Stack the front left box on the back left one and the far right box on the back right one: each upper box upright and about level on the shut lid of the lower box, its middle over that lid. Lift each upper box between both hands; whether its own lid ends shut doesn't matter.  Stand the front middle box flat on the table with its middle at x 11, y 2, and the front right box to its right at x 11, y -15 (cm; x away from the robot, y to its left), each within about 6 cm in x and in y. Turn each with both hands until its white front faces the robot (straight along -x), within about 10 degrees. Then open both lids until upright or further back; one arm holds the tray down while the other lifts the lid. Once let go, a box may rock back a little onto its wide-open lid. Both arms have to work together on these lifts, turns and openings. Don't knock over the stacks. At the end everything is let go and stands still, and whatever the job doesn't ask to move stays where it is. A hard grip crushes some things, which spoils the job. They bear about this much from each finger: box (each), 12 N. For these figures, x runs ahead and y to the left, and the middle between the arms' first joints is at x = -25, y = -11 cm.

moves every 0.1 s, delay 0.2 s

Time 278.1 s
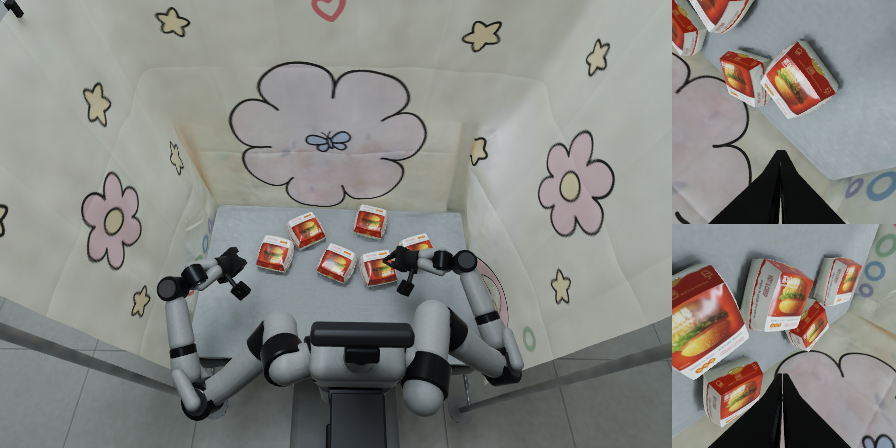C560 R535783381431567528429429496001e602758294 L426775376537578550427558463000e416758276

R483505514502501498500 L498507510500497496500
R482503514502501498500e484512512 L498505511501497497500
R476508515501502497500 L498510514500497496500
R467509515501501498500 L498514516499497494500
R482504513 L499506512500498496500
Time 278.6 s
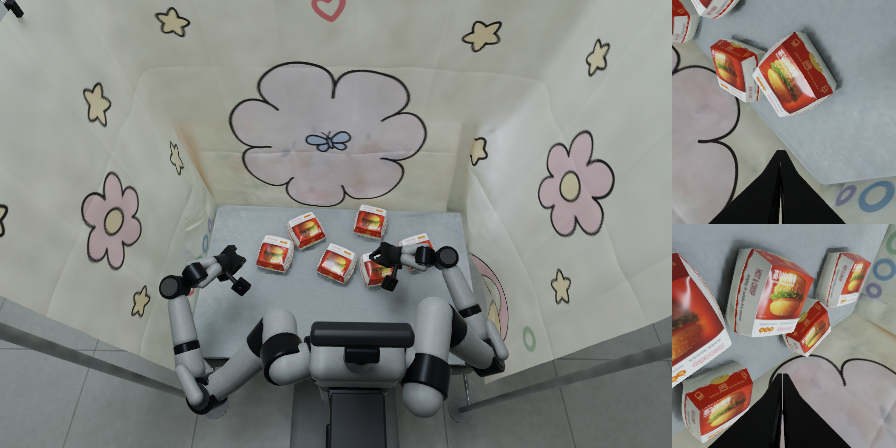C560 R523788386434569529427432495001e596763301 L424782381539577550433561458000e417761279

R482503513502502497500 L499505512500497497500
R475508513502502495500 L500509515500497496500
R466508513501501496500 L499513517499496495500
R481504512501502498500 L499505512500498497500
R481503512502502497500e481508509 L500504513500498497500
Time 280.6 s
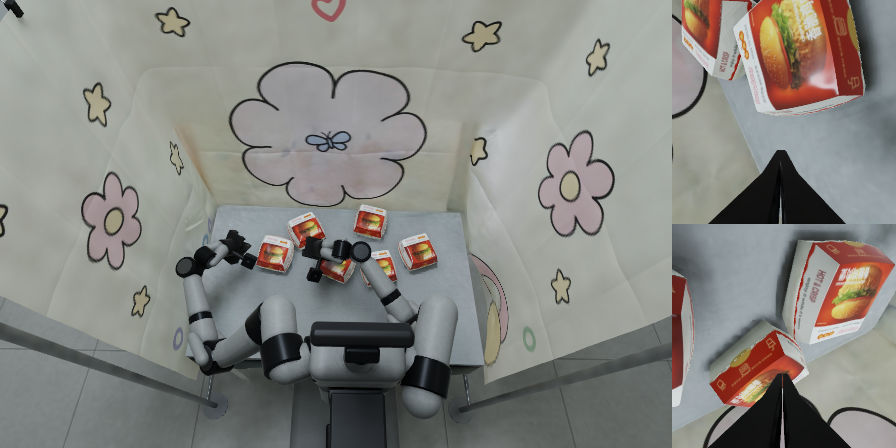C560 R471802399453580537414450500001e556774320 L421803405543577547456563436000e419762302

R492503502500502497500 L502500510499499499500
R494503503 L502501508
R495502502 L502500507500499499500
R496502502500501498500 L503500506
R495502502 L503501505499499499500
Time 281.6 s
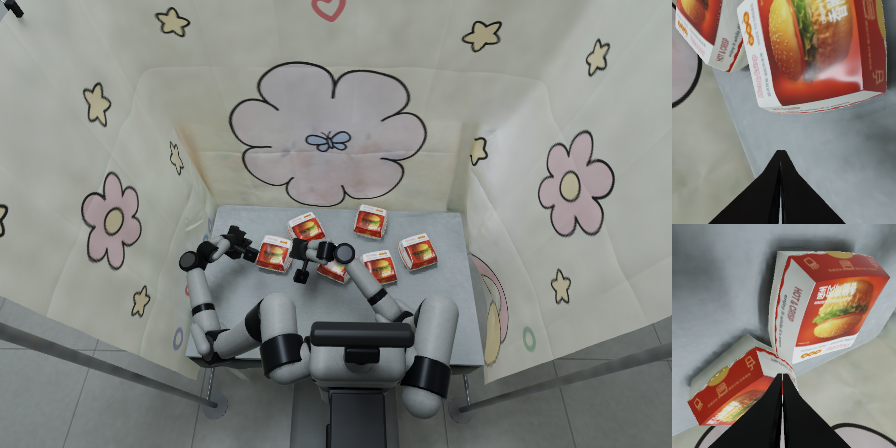C560 R462805399458582538412453503001e548774322 L421805410543578546460562432000e419761307

R502501502 L503499502
R502501502 L503499502
R502501501 L503499502
R501501501 L502499502
hold
hold
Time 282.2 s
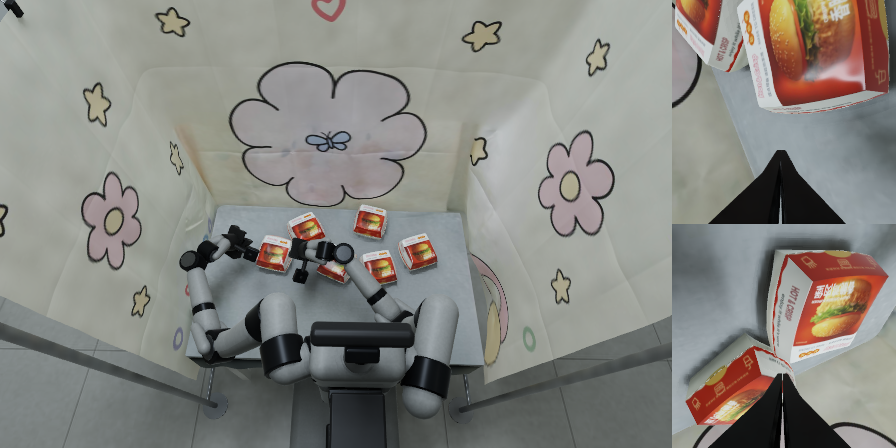C560 R462804400458582538411454503001e548774322 L422806410543578545460562432000e420761308

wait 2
R499512500 L502512500499499499500
R498525501499501499500 L503524500
R495534500 L503533500494496497500
R493534501499502501500 L502533501491493495500
R493525501 L500523503493494496500
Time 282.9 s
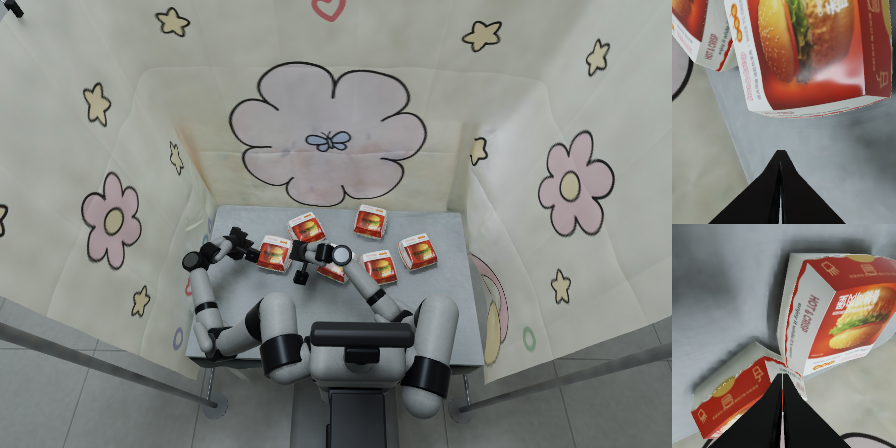C560 R463812401461584539410456504001e548773322 L422812411543578545462561430000e421762310

R493523500499503501500 L498519504491493496500
R492522502499504500500 L497520505488490494500
R490517500 L502515503492493496500
R489510500 L506508501497498498500
R488501502 L508504498
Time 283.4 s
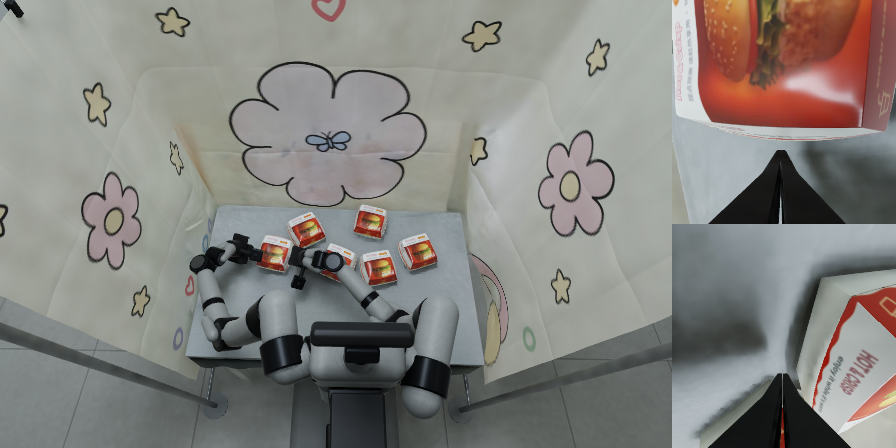C560 R461826402465585540410458510001e544773323 L422825411544581538478551417000e424762316

R487499501 L510501498
R488497502 L509500497
R489497502 L508501496
R493497502 L504501496
R493495500e501497505 L503501497
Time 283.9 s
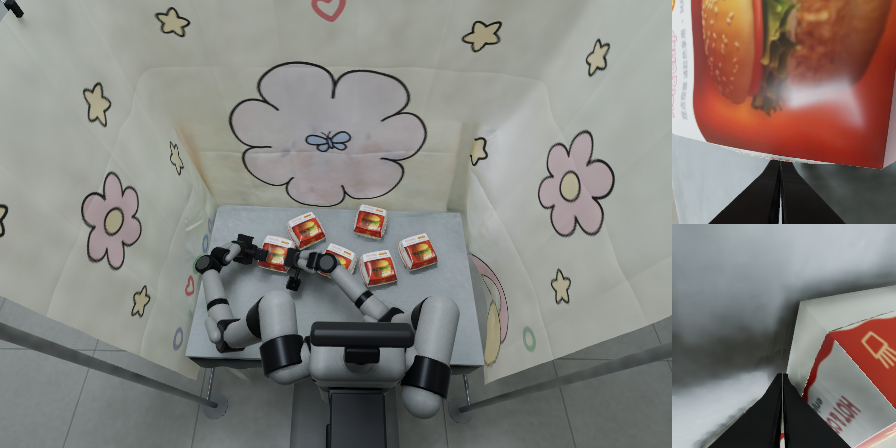C560 R457828402465585539410458511001e540772324 L425827412544582537479550416000e426763315

R494495500e503497505 L503500498
R495494500 L503500497
R494493500 L503499497
R494493499 L503497498
R495490499 L503494499
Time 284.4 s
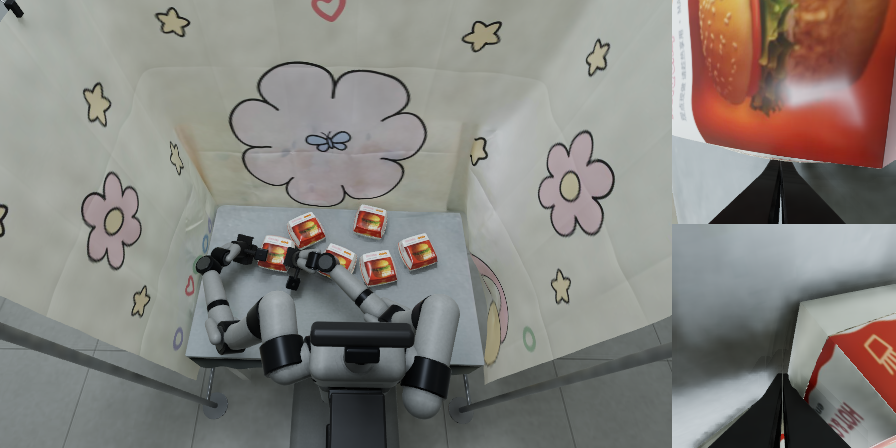C560 R457828403466585539409459511001e540771326 L425827411544582537479549415000e426764314

R495487499 L503491499
R494485499 L502490499
R494486498 L502491498
R494484498 L502489498
R494483498 L502487498
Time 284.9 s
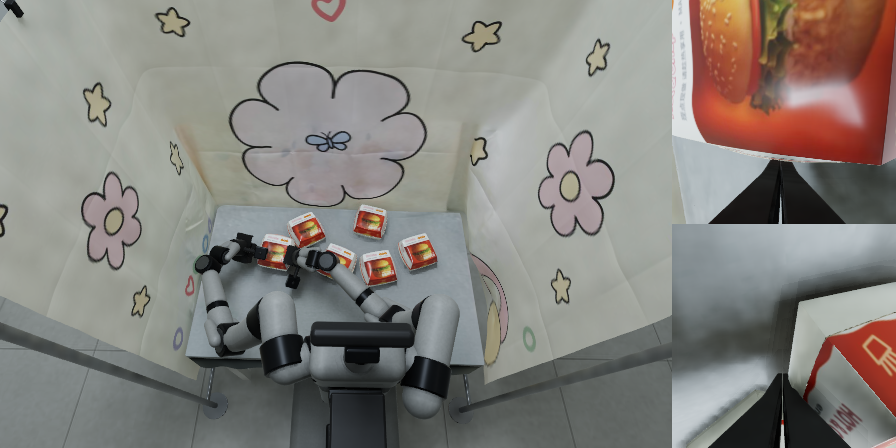C560 R457825403466585540410459511001e541771325 L425823411544582537480549415000e426764313

R494479498 L502484499
R494476498 L502481499
R494472499 L502477499
R494470499 L502474499
R494468500 L503473500
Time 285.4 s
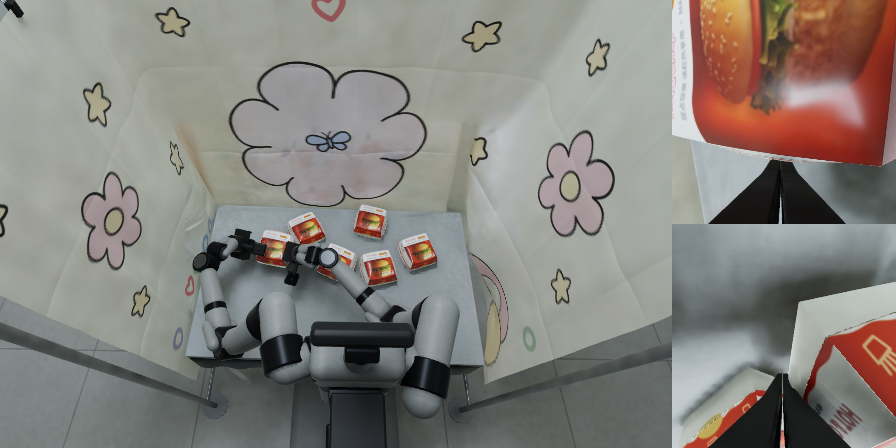C560 R457818403466585540410459512001e541771325 L425816412544582537480549415000e424764310

R495467500 L503472500
R495478500 L503483499
R495488501 L503494498
R496495500 L503501497
R496495499 L504500497
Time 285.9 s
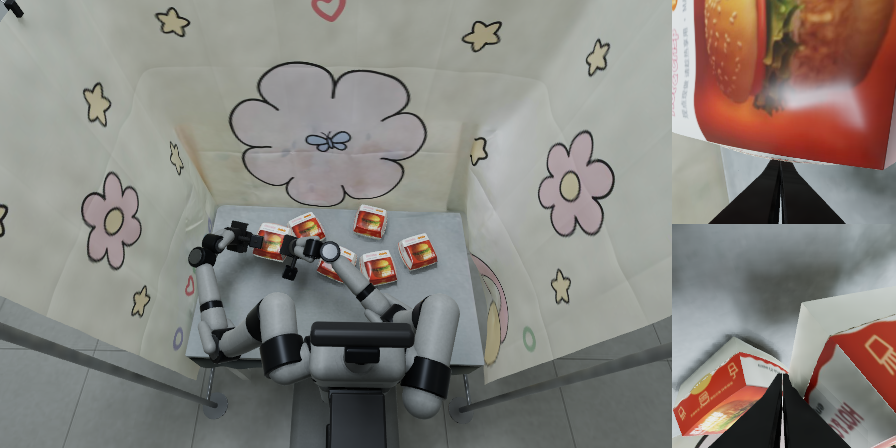C560 R456807403466585540410458511001e542771326 L425805412544582538480550415000e423764309

R496495499 L504500498
R496495499 L504500498
R496495499 L504500498
R496495499 L504500498
R501495505 L509499504
R507494511 L515499509
R514493519499498503500 L525498517500502498500
R517492522500498503500 L529496522500502497500
R520492524500498502500 L532495525500502497500
R519492522500497502500 L531494525
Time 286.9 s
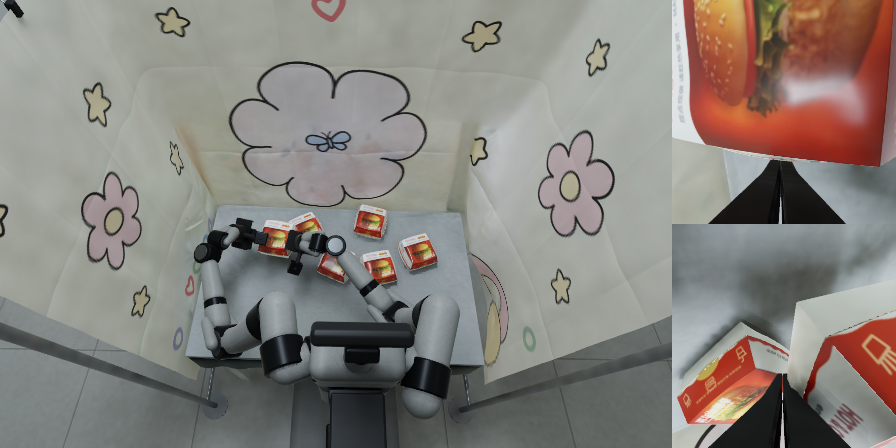C560 R462806409465585539410458511001e543769329 L430805416545582536480549415000e424763312

R519493522501497503500 L531494525
R520493522501498503500 L531494525501500498500
R519495520 L530497524
R516496518501499502500 L527497521501499497500
R510496513 L521497517
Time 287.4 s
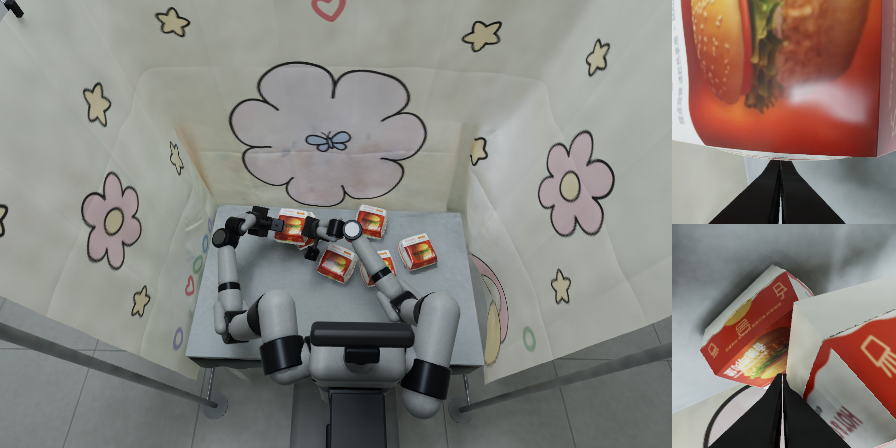C560 R475804421464585539410457510001e548765334 L443804428546582535480548414000e430762321

R506500510 L517501513
R505503508 L515504510501499499500
R504503506501500502500 L514504508
R502501505 L513504507
R500500503 L510502505
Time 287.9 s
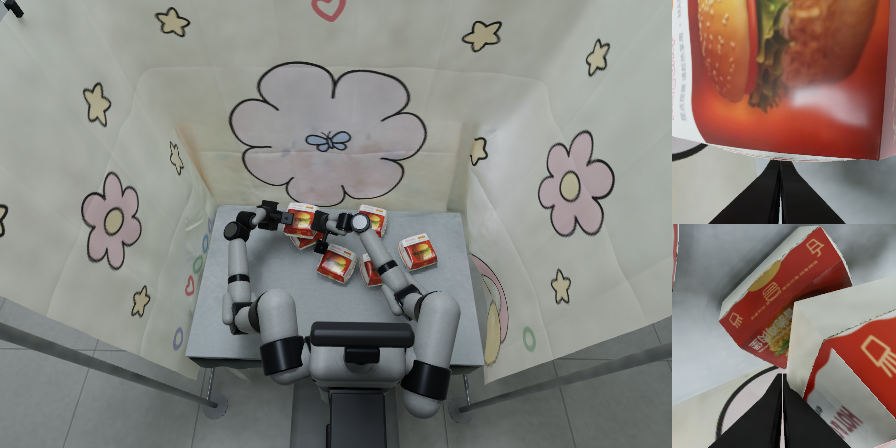C560 R481806427464584540410457510001e550762338 L450805434546581536483548414000e434762327

R498500502 L509501504
R497500502 L507503503501500498500
R497501502 L507504502
R497501502 L507505501
R496501502 L507505501
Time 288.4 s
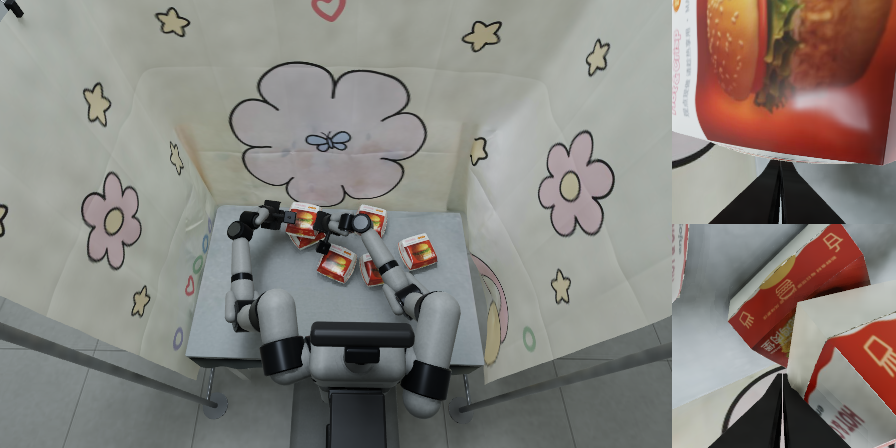C560 R483809428464584540410457509001e551762338 L451807436547580537485548414000e435762328

R496499502 L506503501
R495496501 L506500501
R495494501 L505499501
R495495501 L505499501
R495495501 L505499501
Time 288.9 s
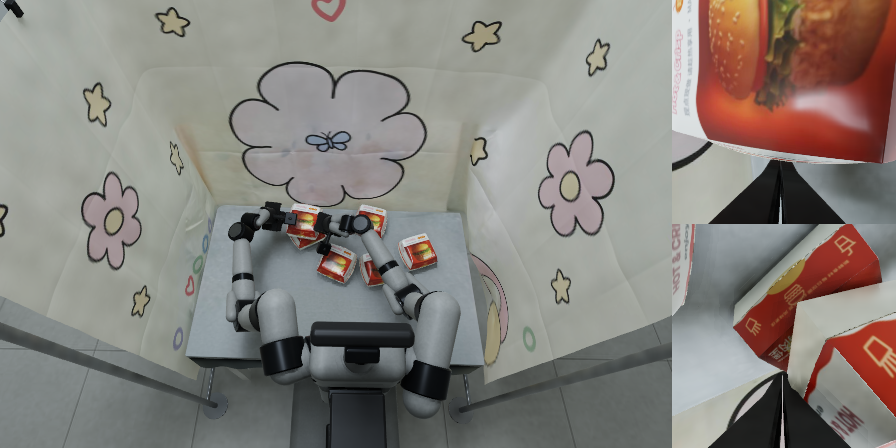C560 R483811428464584540410457510001e551761338 L452809436547580537485549414000e436762328

R495495501 L505499501
R495495500 L505499501
R496496500 L505500500
R496497500 L505500500
R499496499 L501500500
R503496498 L497500501
R508493498 L492496502
R514494498 L487492504
R516487497 L485480504
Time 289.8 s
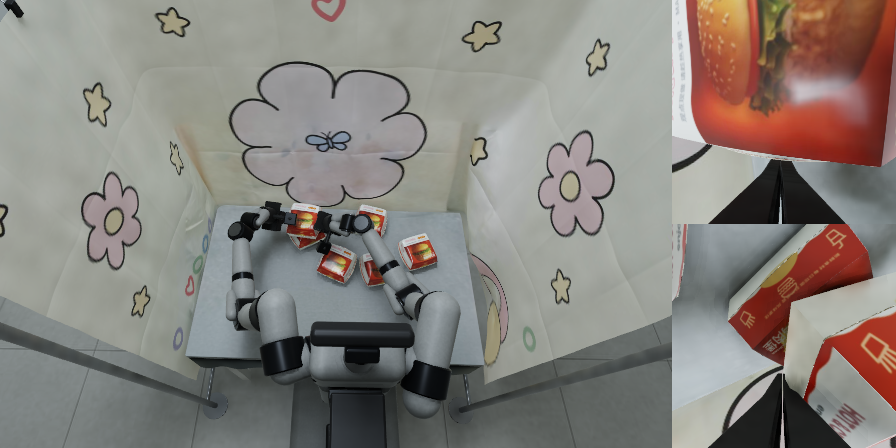C560 R483808429462583541411455509001e552761338 L452809436547580537484549414000e436761329

R518480497 L483472503
R518467497497498502500 L485460497497500500500
R519460497494496506500 L491451494495502499500
R524468498493494509500 L498458489494505498500
R524476498494491511500 L501471486492506498500
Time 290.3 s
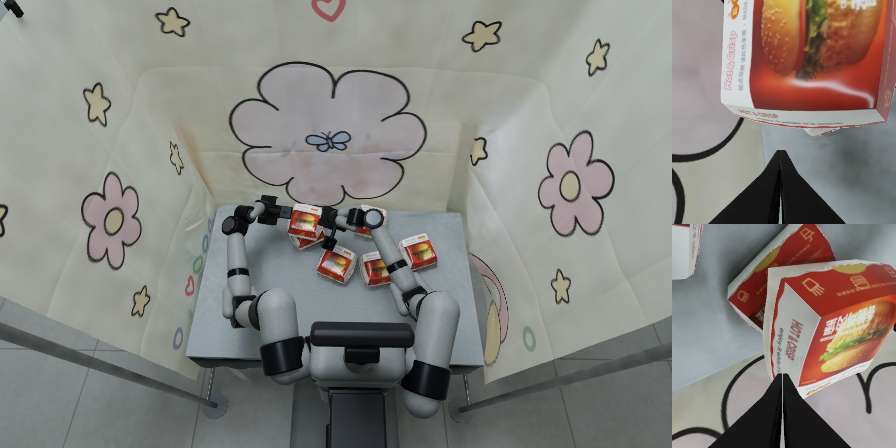C560 R487796426456582537414450508001e556761337 L450798436551580533483547413000e433758330

R525488495491490511500 L504481482490505497500e481485497
R526491495490491511500 L507483480490505497500e477483494
R525494492488492509500 L510486475490505499500
R524493491487492507500 L512488472490503500500
R518497496492496503500 L509496480493502500500e484492489
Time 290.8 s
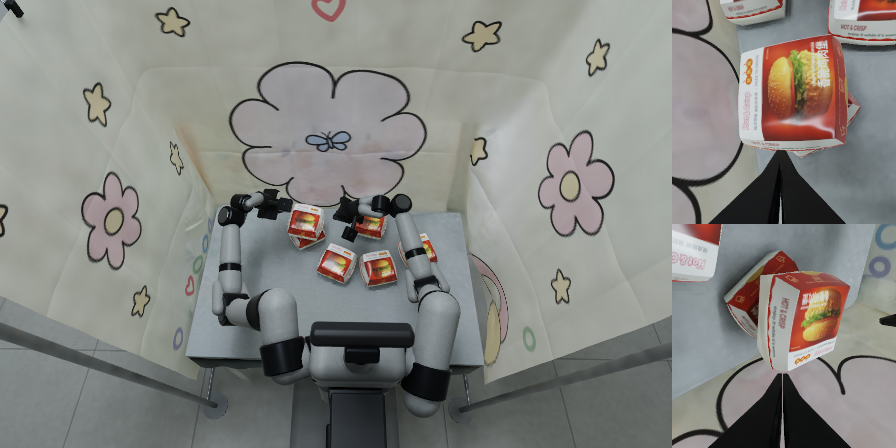C560 R496785423434573515426433503001e563753343 L455785428559579517477536410000e427753329

R516501496491499499500 L510506478493499500500e480490485
R514504489488500498500 L510504476494495501500
R516508489488500496500 L512501477495497502500
R516511492489503493500e512483502 L515506476496496501500e483492482
R513514490487505490500 L516511473495493502500e480490479
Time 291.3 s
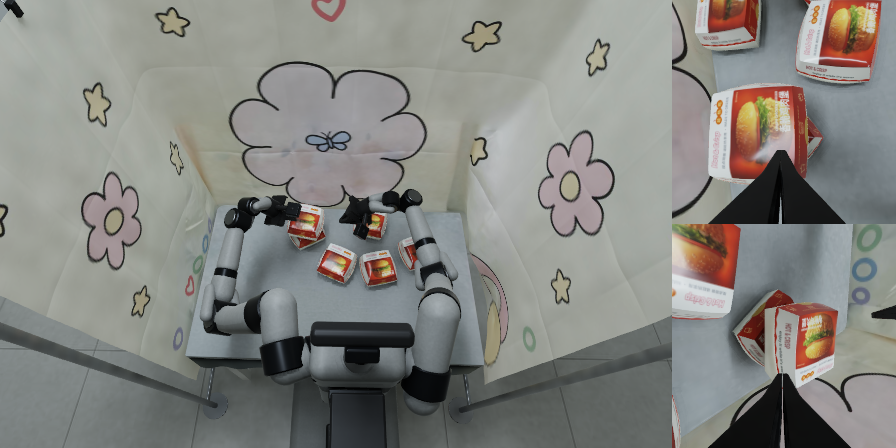C560 R501784417429570496430429512001e566743348 L464783417559581507476526406000e420751323

R512510493491504492500 L510510478496495503500
R513510495492506491500 L509511480497494502500
R510514493489508489500 L514514477498492502500
R508511494492505492500 L511511481498494502500e491496487
R509511498493507492500 L508514482498494502500e492496488
